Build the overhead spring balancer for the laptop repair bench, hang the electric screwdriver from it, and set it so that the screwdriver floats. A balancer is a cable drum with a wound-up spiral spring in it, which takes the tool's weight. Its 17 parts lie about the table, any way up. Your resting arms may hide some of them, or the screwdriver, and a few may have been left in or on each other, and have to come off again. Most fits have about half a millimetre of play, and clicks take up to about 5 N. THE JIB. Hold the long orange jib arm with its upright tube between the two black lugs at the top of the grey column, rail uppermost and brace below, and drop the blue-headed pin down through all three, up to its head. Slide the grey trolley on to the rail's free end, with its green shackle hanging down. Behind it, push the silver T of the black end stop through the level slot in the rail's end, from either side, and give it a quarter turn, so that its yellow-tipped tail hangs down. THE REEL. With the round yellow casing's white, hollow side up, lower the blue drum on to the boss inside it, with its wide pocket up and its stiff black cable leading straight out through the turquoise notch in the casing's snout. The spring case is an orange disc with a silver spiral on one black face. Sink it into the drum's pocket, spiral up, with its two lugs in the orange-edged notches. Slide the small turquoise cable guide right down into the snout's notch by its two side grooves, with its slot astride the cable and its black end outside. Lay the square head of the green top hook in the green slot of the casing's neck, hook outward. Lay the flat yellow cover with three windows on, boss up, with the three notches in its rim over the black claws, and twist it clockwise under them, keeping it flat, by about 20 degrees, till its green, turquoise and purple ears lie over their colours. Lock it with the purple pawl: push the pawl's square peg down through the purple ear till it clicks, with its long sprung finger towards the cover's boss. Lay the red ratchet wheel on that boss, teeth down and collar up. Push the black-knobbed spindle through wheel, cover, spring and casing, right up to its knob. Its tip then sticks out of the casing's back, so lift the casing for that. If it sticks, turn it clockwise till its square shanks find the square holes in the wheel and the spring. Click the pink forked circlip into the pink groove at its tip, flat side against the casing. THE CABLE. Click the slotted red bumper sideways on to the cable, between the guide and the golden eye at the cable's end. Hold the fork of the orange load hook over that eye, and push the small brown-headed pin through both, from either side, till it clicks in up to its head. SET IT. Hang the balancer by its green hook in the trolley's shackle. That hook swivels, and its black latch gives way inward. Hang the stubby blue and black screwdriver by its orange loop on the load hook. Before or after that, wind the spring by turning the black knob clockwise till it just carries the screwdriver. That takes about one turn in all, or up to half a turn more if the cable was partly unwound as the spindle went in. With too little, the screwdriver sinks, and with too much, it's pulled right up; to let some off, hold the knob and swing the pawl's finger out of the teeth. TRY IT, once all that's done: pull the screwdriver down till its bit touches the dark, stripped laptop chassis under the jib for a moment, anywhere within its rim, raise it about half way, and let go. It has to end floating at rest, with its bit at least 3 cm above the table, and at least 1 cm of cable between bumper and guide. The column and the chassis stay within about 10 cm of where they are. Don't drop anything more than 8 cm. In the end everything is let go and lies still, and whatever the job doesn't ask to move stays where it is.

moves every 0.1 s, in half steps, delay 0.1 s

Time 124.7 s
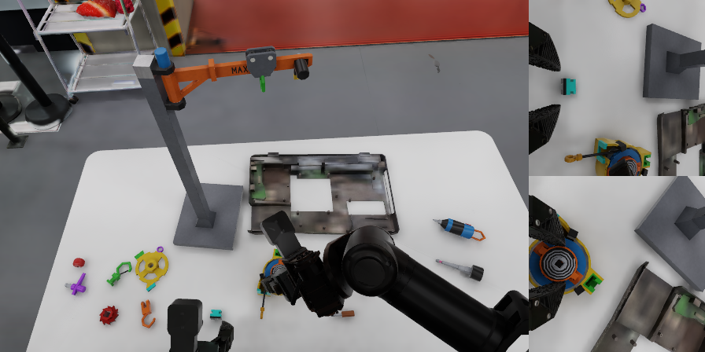C555 R498702324476589539585500553044e581637261 L462699297503579561600500496041e383627227

hold
R498502500
R498506502
R498504500
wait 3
R500502500498500500514
R500502500498500500508
R500502498498500500506
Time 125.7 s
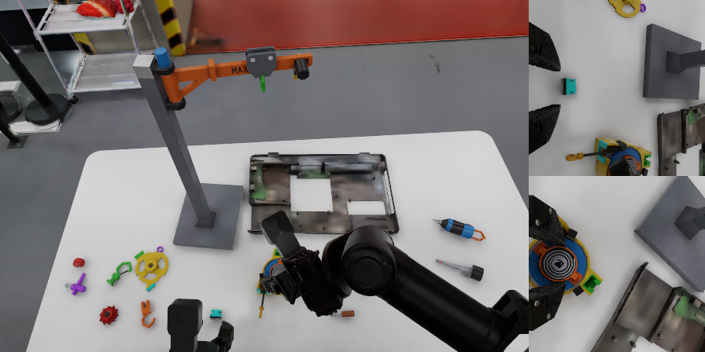C555 R498703324476589539585500553047e581637262 L462699297503579561600500496041e383627227

hold
hold
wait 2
R500496502
R500494502
R502486502
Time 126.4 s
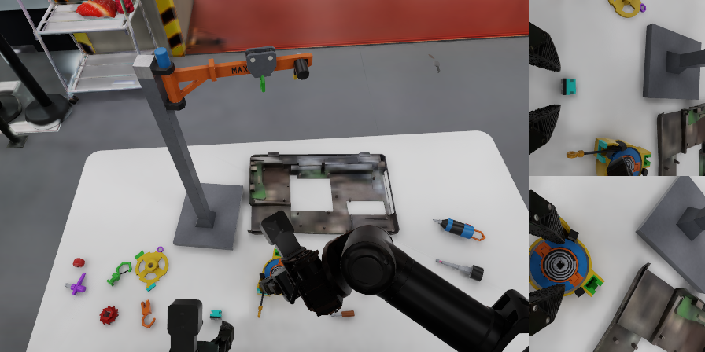C555 R498703324476589538585501553051e580637262 L462699297503579561600500496041e383627227

R502478502
R500482504
R500492504
hold
hold
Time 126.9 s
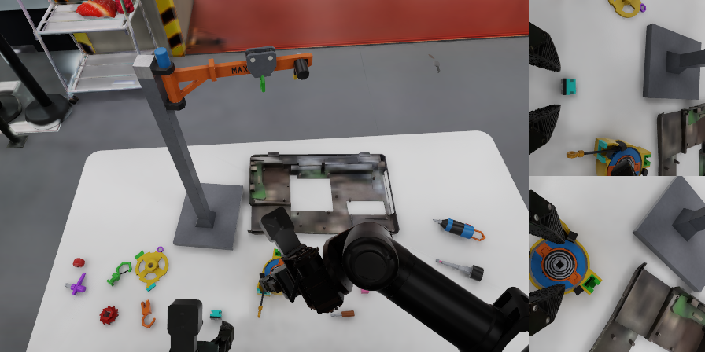C555 R498700324476589538585501553051e581636262 L462699297503579561600500496041e383627227

R504484498502498502500 L500514510
R510470496504494502500 L501526520
R526464493508486506500 L499534528
R537462488511480513500 L499534530
R553468486513476513500 L497526524
R555472481513474513500 L497516516
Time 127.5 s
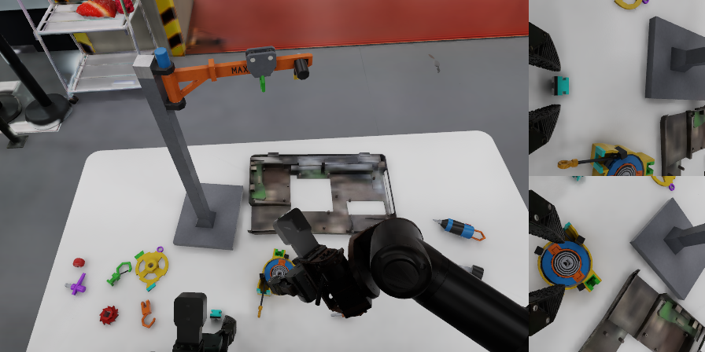C555 R501692321464585539577504563051e592632259 L463706301503579561600500496041e385630229

R557472481518474511500 L500506510502500500460
R555476481516476511500 L500502504502500500460
R539490484508486506500 L500500502500500500468
R535492488508490504500 L500502500498500500477
R525486483510486506500 L498502500500500500477
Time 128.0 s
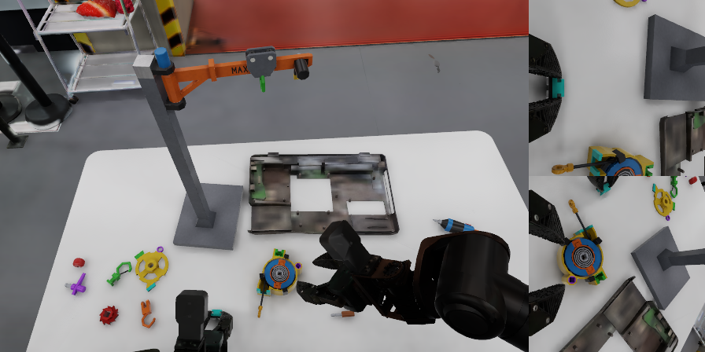C555 R512685317447575539563504578051e611622248 L463707303503579562600500496023e386631229

R531490485508486504500 L498502500500500500477
R525494487506488504500
R518498495504496502500
R514500493502496500500
R510496492504494502500
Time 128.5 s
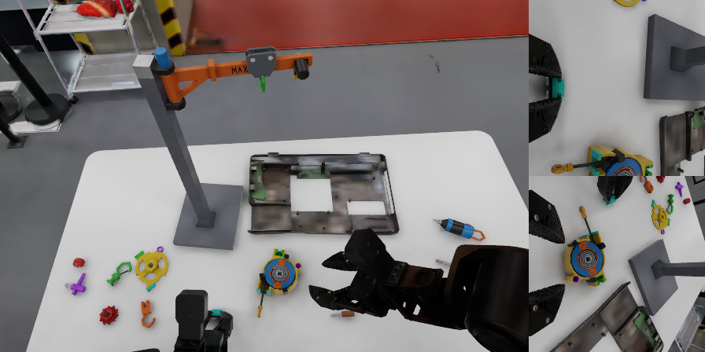C555 R516683315440570538555502583051e619615241 L463707303503579562600500496023e386631229

R514494493504494504500
R514496491504494504500
R514496493504494502500
R510500492
R506502496
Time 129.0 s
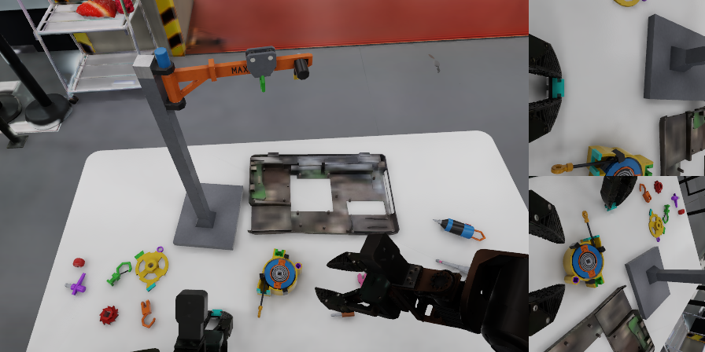C555 R519681314436567537551501586051e622612238 L463707303503579562600499496023e386630229

hold
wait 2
L498482500
L498462500
L517442513
L535436520504504500490
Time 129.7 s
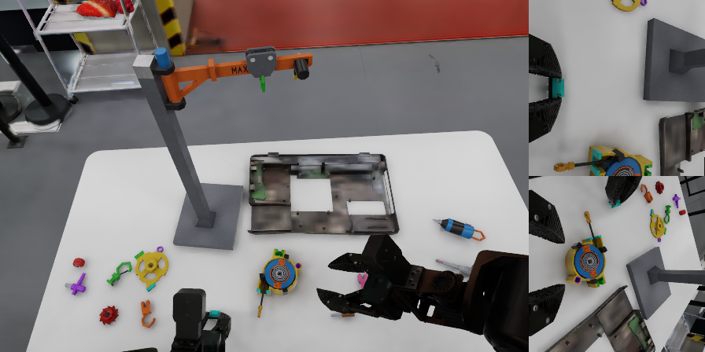C555 R519681313436567537551501586051e622611237 L462704302502580560600500496023e386630230

L557448529504508498490
L569462533502508496490
L570470535502506498490
L564476535504506498490
L559484529502506498490
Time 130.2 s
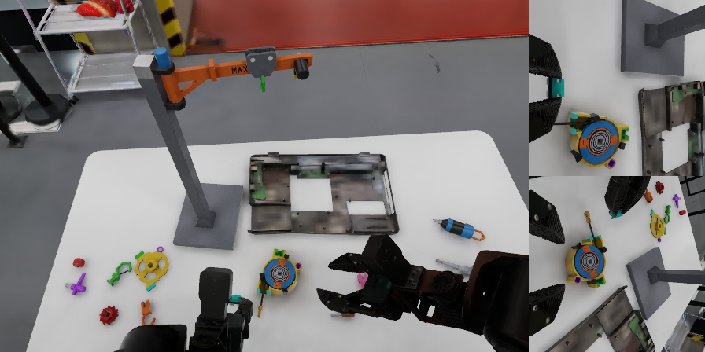C555 R519681313436567537551501586051e622611237 L476695308506579561600500490023e393635238

L545488520
L539488518502504498490e531520515
L531492515
L519500513
L514506509
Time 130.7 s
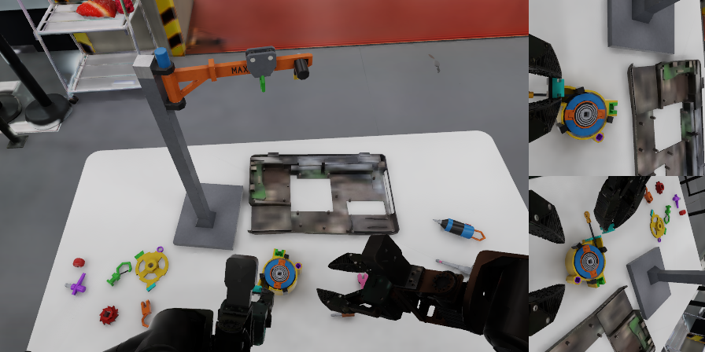C555 R519681313436567537551501586051e622611237 L485693312508579560599500487023e401639243

L512508507
L512508507502502500490
L510508506
L510506506
L510504506
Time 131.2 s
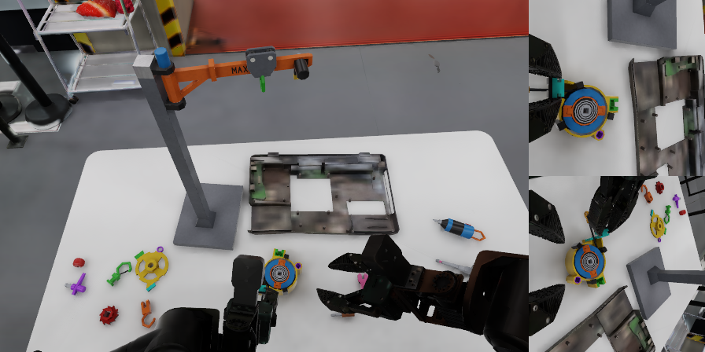C555 R519681313436567537551501586051e622611237 L487696313508579561599500486023e403641244

L508500504
L504496504
L504494504
L504494504
L504494504
L504494504
L502496502
hold
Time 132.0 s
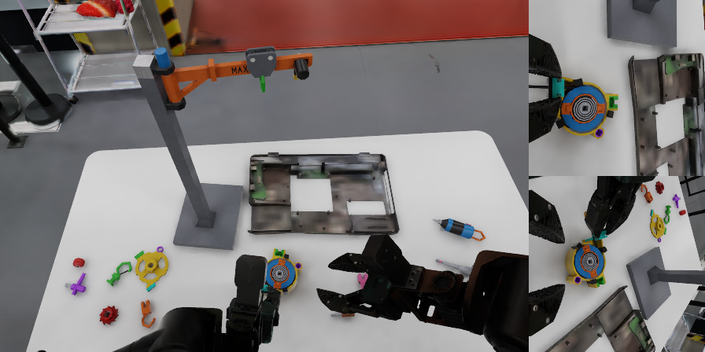C555 R519681313436567537551501586051e622611237 L488697313508579561599500486023e404641244

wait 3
L500506500
L500512498500502498490
L498514498
L494514500
L496508500
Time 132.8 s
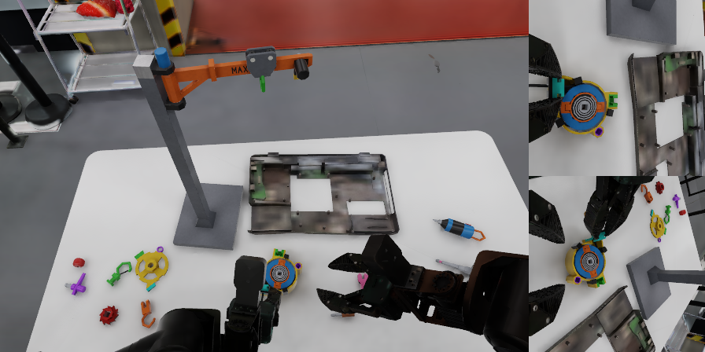C555 R519681313436567537551501586051e622611237 L489698314510578561599499485023e404641244

L496506496
L498506494
L500506492
L502504496
L504504498
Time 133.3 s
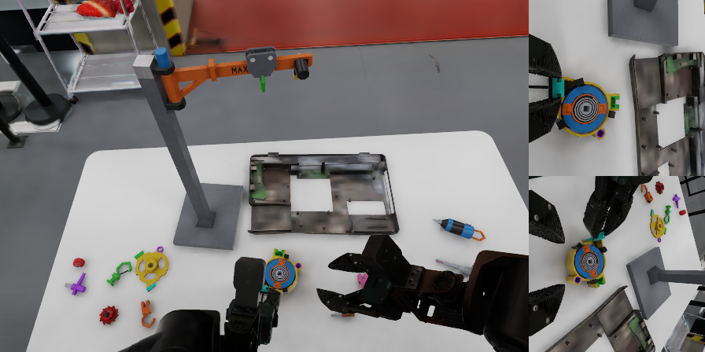C555 R519681313436567537551501586051e622611237 L488699313510578561599499485023e403641243

L500504502
L496504502
L496504502
L496506500
L496506500
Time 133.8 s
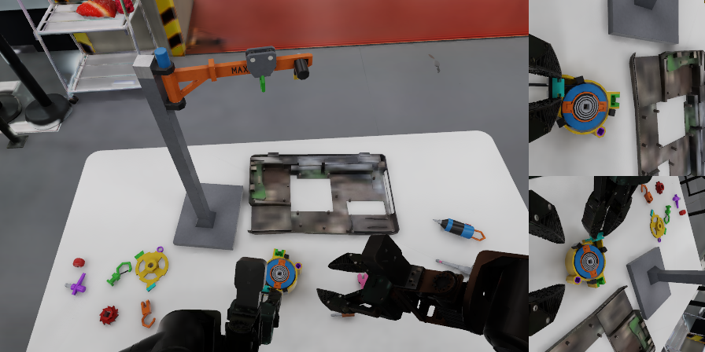C555 R519681313436567537551501586051e622611237 L489699314510578561599499485023e404641243

L496506500
L496506500
L496506498
L496504498
L496504498
L496504498
L496504498
L498504500
L498504500
L496504498
L496504498
L498504500
L498502500
L498498498
L498494500
L498490500
L502486502
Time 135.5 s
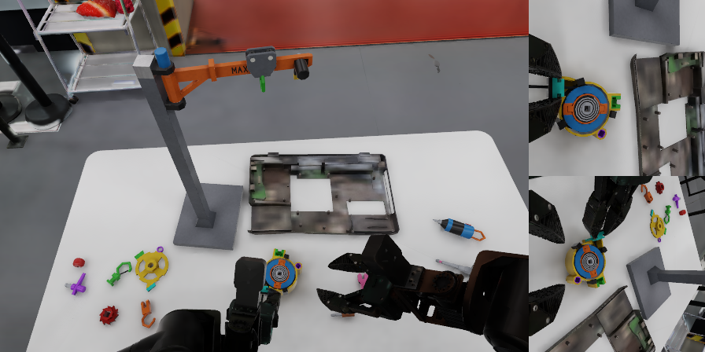C555 R519681313436567537551501586051e622611237 L488699313509579561599499486023e404641244

L504482502
L504486504
L504490504
L504494504
L504498502
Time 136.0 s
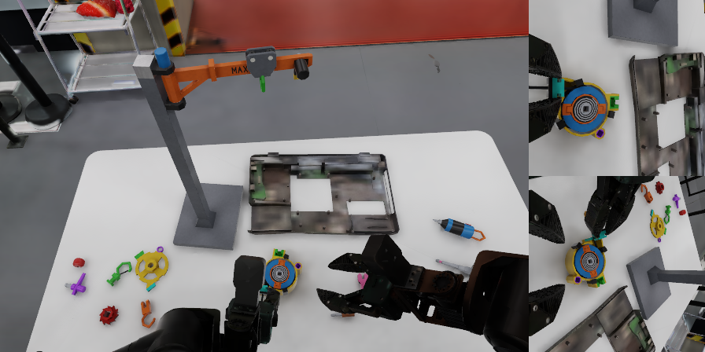C555 R519681313436567537551501586051e622611237 L488698313509579561599500486023e403641244

L504496502
L502496502
L502498502
L504498502
L502496502
L502496500
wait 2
